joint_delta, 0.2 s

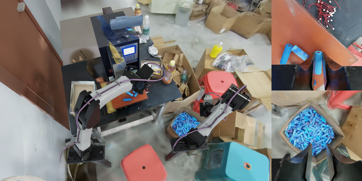R joints -52 126 29 43 -26 -44, 242 -520 -120, 68 -14 -72, -5 -99 15, 28. L joints -51 116 101 -48 -16 -10, 325 -37 128, 49 -17 -86, -56 -81 -16, 13. Camera -150 12 887, 53 -4 -85, -10 -100 -2

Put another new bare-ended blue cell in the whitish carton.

R530445456500513525501 L490474510460494492487
